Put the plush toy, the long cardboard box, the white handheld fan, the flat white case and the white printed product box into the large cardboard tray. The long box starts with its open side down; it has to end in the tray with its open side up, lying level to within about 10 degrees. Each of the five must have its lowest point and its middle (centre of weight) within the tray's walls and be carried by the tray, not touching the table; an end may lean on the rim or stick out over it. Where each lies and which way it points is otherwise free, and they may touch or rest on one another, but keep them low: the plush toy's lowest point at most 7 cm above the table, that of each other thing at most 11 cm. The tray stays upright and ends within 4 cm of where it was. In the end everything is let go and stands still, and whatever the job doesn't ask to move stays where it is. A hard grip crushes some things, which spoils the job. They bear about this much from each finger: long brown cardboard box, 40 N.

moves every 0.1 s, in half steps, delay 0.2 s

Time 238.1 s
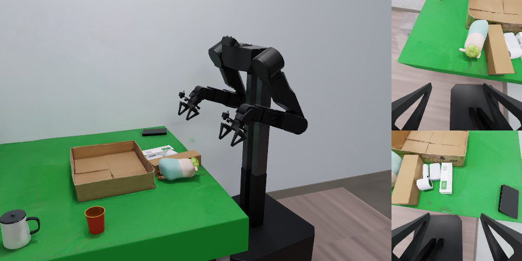C519 R476657748443576469452499588099e560648810 L530656652443576468451500587099e627648690

B520495503
B520496503
B520496503
B520496502
B520496502
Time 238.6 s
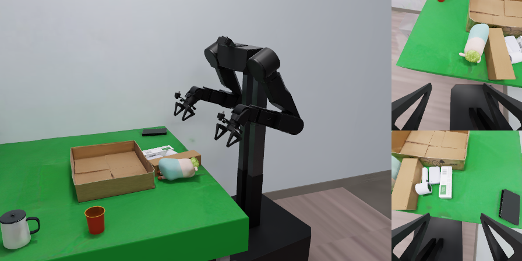C519 R471657746443576469451499587099e555648808 L525656649444576468451500587099e622648689

B520496502
B519496503
B519496503
B519496503
B520496503
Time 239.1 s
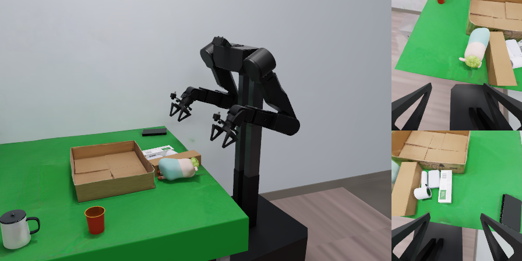C519 R464657742443576469451499587099e548648805 L520656647444576468450500587099e616648686

B520496502
B520496502
B520496503
B515496502
B510497501
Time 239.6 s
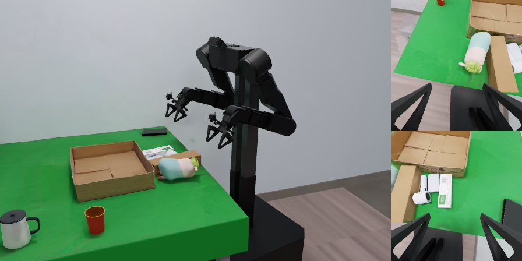C519 R459657739444576468450499587099e542648803 L514656644444576467450500586099e611648685

B505498501
hold
hold
hold
R499508495499500497480
